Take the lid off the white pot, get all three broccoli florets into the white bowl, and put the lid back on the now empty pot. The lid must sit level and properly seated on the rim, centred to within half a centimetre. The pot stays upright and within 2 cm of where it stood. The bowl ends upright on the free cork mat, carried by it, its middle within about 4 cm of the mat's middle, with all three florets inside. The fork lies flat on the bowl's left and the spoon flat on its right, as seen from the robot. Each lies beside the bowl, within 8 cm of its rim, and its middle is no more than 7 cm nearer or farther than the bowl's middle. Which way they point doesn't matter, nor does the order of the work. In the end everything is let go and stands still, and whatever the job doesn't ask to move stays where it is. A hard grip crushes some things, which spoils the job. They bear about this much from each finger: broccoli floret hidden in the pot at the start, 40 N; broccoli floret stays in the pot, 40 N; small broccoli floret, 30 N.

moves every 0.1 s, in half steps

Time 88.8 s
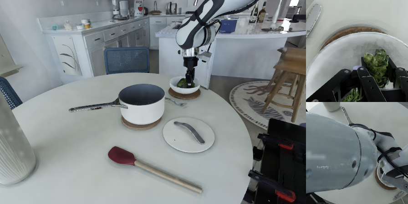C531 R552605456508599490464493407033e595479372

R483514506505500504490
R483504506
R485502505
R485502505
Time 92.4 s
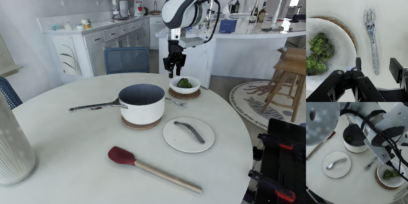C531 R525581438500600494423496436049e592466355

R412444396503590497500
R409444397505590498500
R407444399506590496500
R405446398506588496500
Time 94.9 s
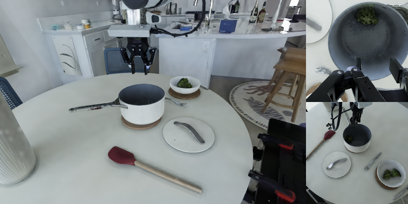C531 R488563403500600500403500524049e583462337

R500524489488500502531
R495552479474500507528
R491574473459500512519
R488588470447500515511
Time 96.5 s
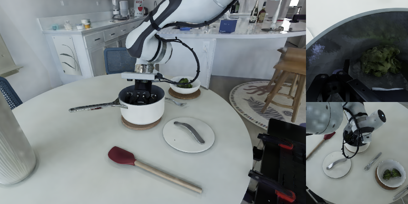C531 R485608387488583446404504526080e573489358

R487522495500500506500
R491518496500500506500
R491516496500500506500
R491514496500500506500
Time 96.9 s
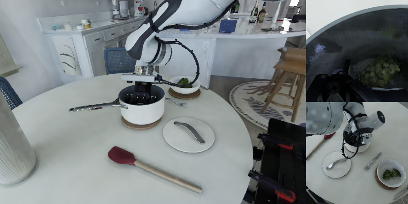C531 R485610386488583445404504526080e572490358

R490510498500502506500
R488504502502502507500
R492500503
R497498501
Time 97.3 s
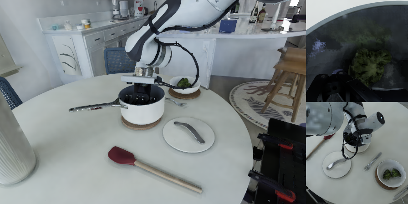C531 R484611387486583446404501526080e572491358

hold
R503498497
R505498498
R505498498
R505498498
R505498498
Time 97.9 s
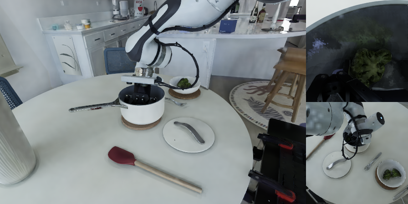C531 R483611387485583446404500527080e572491358

R505496498
R503494499
R503494499
R503494499
R503494499
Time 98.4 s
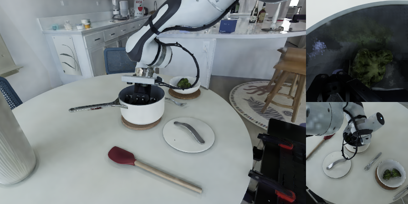C531 R484611386485583446404500527080e572490358

R503496499
hold
hold
hold
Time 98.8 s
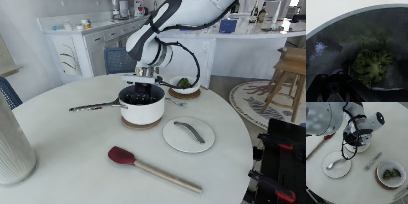C531 R484610386485583446404500527080e572490358

hold
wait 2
R497502501500500500460
R497502501500500500460
R497502501500500500460
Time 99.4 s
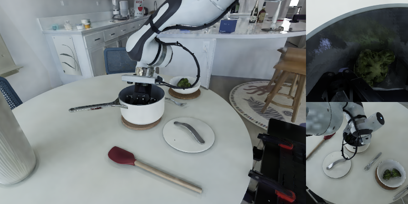C531 R484610386485583446404500527063e572490358

R497502501500500500460
R497502501500500500460
R498502499500500500460
R500502496498498499460
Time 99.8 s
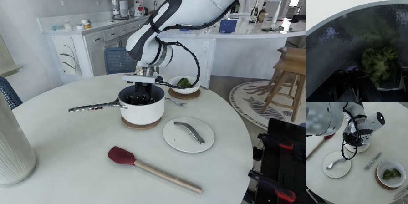C531 R484610387485583446404500527045e572490358

R500502496498498499460
R500502496498498499460
R500502496498500499460
R500502496
R500502496
R500502496
R499502497
R499502497
R499502497
R499502497
hold
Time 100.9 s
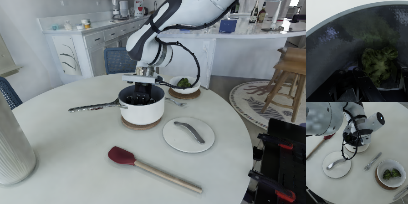C531 R484610387485583446404500527045e572490358

hold
hold
hold
hold
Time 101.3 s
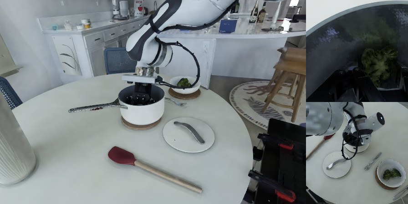C531 R484610386485583445404501527044e572490358

R499490504
R499478504
R499444508
R499412514
R500366522
R505332530
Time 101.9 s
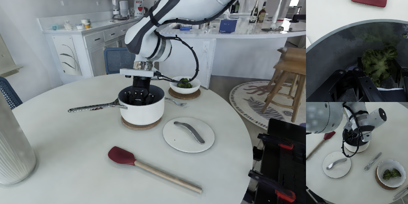C531 R482601386485581444403500526044e574487358

R522326547505506498490
R538336560505508498490
R574374590506518496490
R603408614506524496490
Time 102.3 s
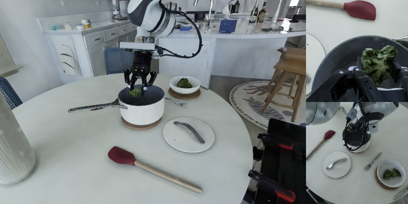C531 R485580394482581444405499530044e580478357

R626444632507534494490
R641466633504538495490
R643478628504544495490
R638480624503548499490
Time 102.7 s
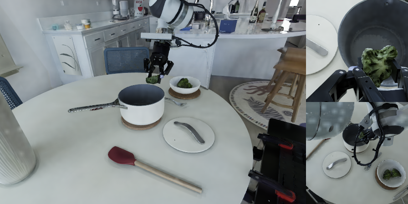C531 R503576415475582448411501546044e588474362

R633480621504550500490
R629480624504552500490
R627480624507554498490
R627480625507556498490
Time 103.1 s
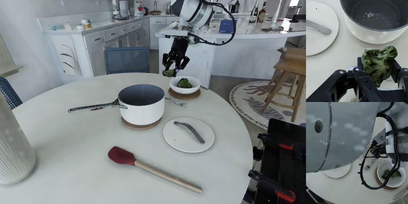C531 R521576434464582455424502565044e595472366

R626482627507554498490
R626482627505552498490
R626496627504550500490
R624512631504548500490
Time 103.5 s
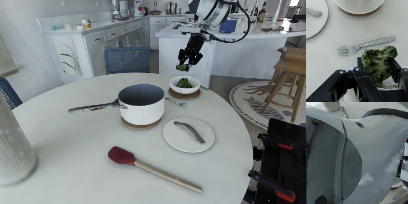C531 R540576452454582465441502581044e602473370

R606548617505542498490
R587580606505536498490
R553602577506526496490
R525612555506518496490
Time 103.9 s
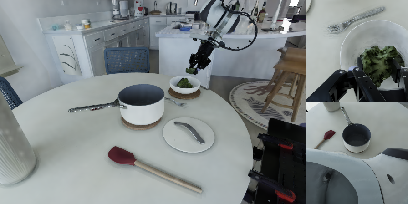C531 R552588463449581471455503589044e605478376

R511592539508512497490
R503570531510506497490
R505542532509504499490
R507524531511502500490
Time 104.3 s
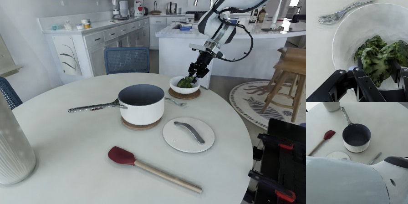C531 R552598463449581472457504590044e603484379

R507520531509502499490
R508518529510502497490
R508518529510504497490
R508516529510504497490
R508516529510504497490
R508516529510504497490
R509516527510504497490
R509516527510504497490
R509516527510504497490
R509516527510504497490
R509516527510504497490
R509516527510502497490
R509516527510502497490
R505502526510504497490
R504486523510504496490
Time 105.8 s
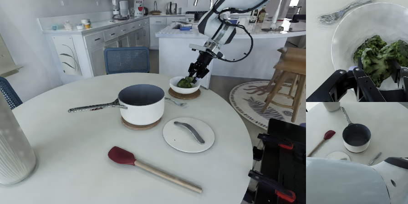C531 R552599464449581472457504590043e603484379

R481468516514506486490
R460450510518510477490
R429452500524516462490
R409458490525518452490
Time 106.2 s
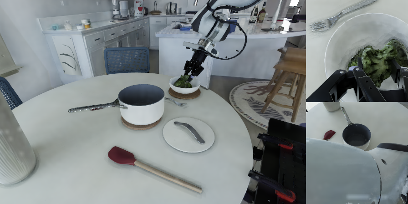C531 R546596465453585476460503591043e600483377

R414484483526520450490
R431506484523518453490
R474524494518516466490
R508536512516512476490
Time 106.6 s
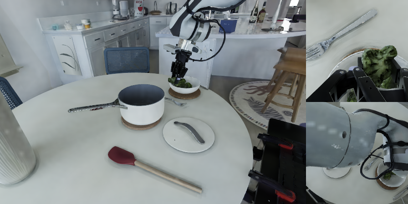C531 R528597459472595486466504594043e587482368

R533534526512510485490
R543534528511508489490
R542526525508506490490
R534518522507504492490
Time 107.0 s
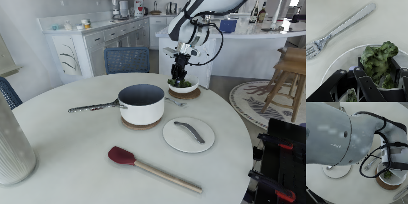C531 R529601460475596488468503595042e585484368

R529510518507504492490
R525504518509504495490
R522500520509502495490
R520496519509502495490
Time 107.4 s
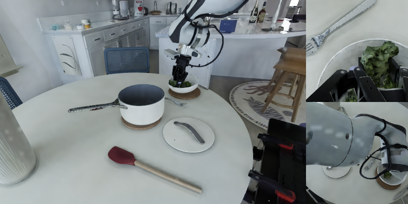C531 R531603461476597489469503595042e585485368

R514494514508502497490
R508492507
R502492501
R500492496
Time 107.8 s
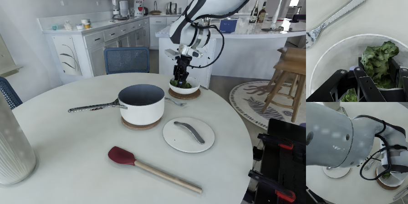C531 R533604463477597492470500595041e585484368

R500490496
R500490496
R500490494
R500492496
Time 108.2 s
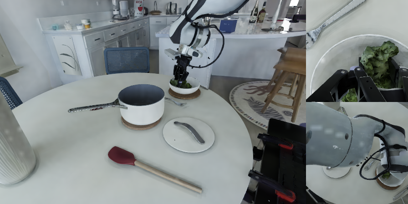C531 R532603462477597493470500595041e585484368

R500494496
hold
hold
hold
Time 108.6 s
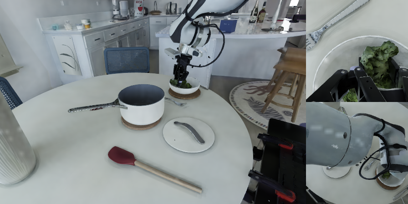C531 R532602462477597493470500595040e585483367

hold
hold
hold
R499500502498500499514
R499500502498500499514
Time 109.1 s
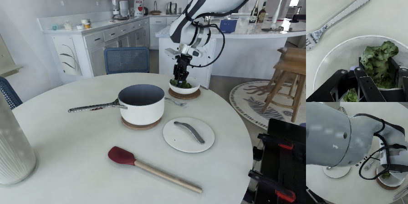C531 R533602462477597493470500595043e585483367

R499500502498500499514
R499500502498500499509
hold
hold
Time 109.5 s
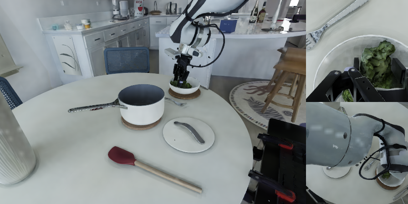C531 R533602462477597493470500595055e585483367

hold
hold
R499500504
R500502504
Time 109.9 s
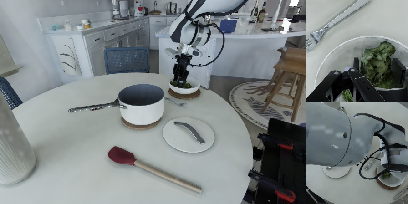C531 R532602461477597492470501595055e585483368

R500504504
R500490504
R499478504
R499446502
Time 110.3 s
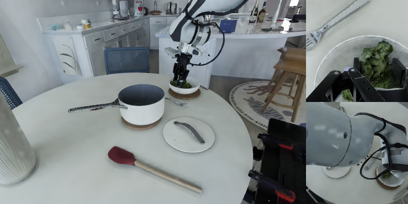C531 R532601462477597492470501595055e586483367

R501420498502496501500
R500408472503484499500
R501406444501472496500
R503430400502450494500
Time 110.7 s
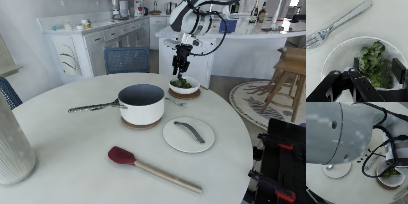C531 R532589461480597491463501593055e588477365

R507456363505434493500
R512480339505418493500
R514490329507410494500
R515494332508404497500
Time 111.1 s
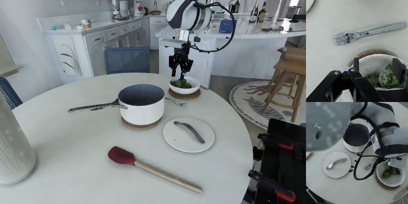C531 R531585445488598486435503576055e588469357

R517494339510402497500
R516494345513400501500
R517494350512400503500
R517494350513398505500
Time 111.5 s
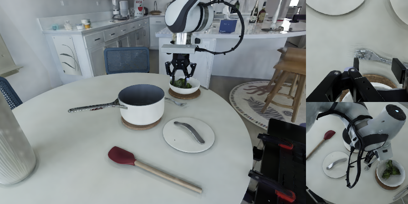C531 R531585422500599487405504532055e592460347

R518492350513398505500
R517492348514400508500
R518492346513400510500
R517492343513406511500
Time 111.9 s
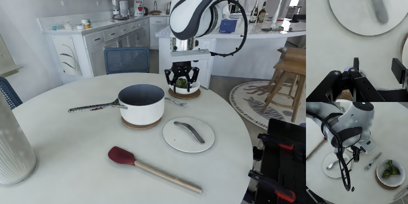C531 R531585403505600493401503484055e598453338

R520492342511410511500
R521494355508424512500
R519494370508436512500
R519500402506454511500
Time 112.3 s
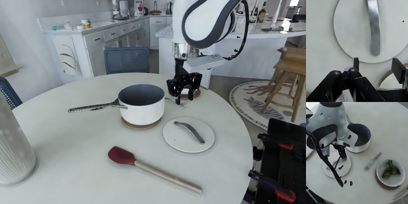C531 R531585383504600498413503451055e605448330

R517506429505466509500
R514506458503478508500
R511504477503486508500
R508500486502490507500
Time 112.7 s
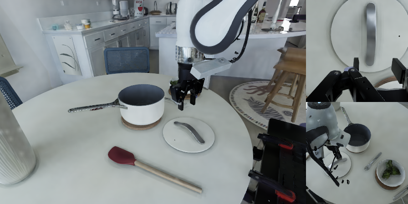C531 R532586377504600499418502443055e607447328

R506498490502492507500
R506496490502492507500
R506496490502494507500
R506496490502494507500
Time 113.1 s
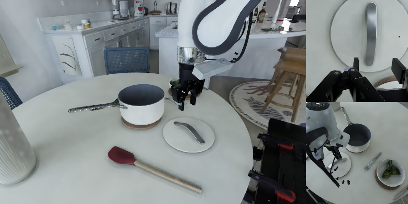C531 R533587377502600499419502441055e608446328

R506496491
R502498494
hold
hold
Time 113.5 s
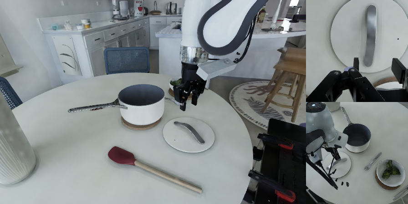C531 R534586376500600500420500440055e610445327

R497502501
R497502503
R497502503
R497502503
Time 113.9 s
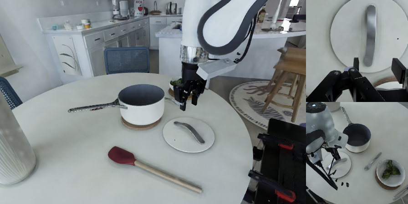C531 R534586376500600500420500440055e610445327

R496502500
R496502500
R497502501
R497502503
R497502503
R498514499501502498493
R501524496501502498493
R504552491501502498494
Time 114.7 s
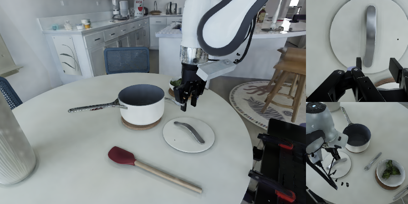C531 R534587375500600500420500440048e609446327

R507578483
R509600482
R510612480
R506600485
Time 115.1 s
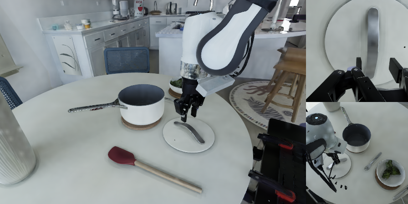C531 R535597374500600500420500441048e602449329

R504586491
R500562496
R499546497
R496526500
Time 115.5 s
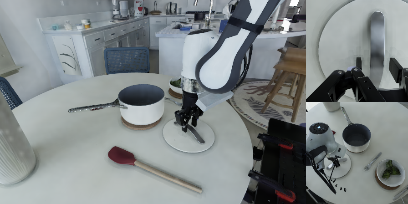C531 R536609373501600500419501441048e594453333

R493514502
R493506502
R493504502
R494504500
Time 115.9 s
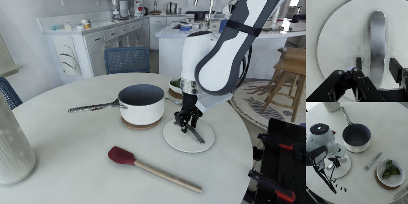C531 R535610373501600501419501441048e593454333

R496504500
R496504500
hold
hold
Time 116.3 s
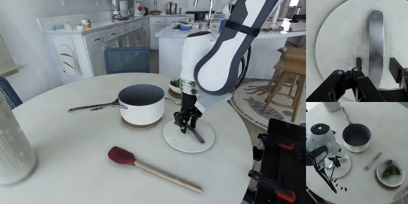C531 R535610373501600500420501441048e593454334

hold
hold
hold
hold
R501498498500500500460
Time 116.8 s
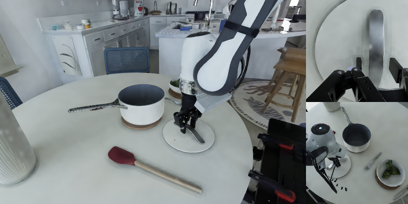C531 R535610373501600500420501441046e593454334

R501498498500500500460
R501498498500500500460
R502498501500500500465
R502498501500502500475
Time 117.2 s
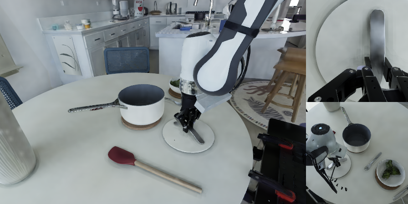C531 R535610373501600500420501441022e593454334

R501498498500500500478
R503498499500500500478
R503498499500500500478
R501498498
R501498498
R501498498
R503498499
R501486498
R501472498
R501438498
R501404498
R503356499
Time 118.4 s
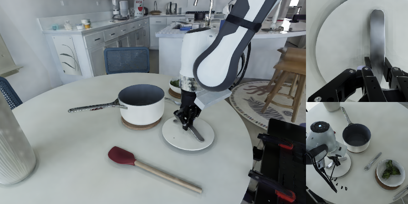C531 R534606373500600499420500440022e597452332

R504322500
R501310503
R496310505
R461340528
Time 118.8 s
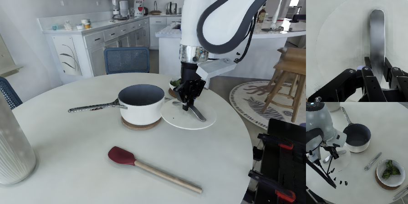C531 R532582374499600499420499439022e611445326

R428372551
R390416577503504497490
R365454595502504494490
R348484606501504492490
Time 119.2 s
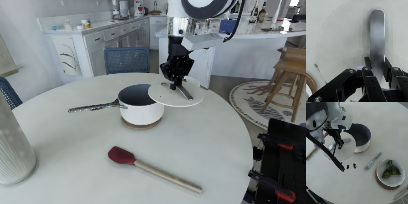C531 R519567382497600500420498440022e610446326

R336504609501504492490
R339512608498502493490
R342512605498500493490
R370516590498500493490
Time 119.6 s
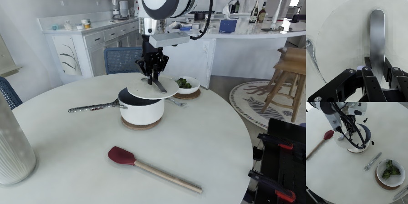C531 R498568395499600500420499441022e593455334

R393518576
R428528551
R458534531
R476524516
